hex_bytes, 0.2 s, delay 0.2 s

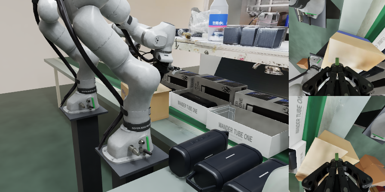R 57 353 1219, -18 98 8, -48 -1 -87, 0. L -73 317 1397, 0 94 -33, 69 24 68, 0. Camera 542, 0 31 95, 100 0 0

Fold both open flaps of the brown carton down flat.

7EE81077A80C79587FFF37EF80B87B7E98417E4FFB
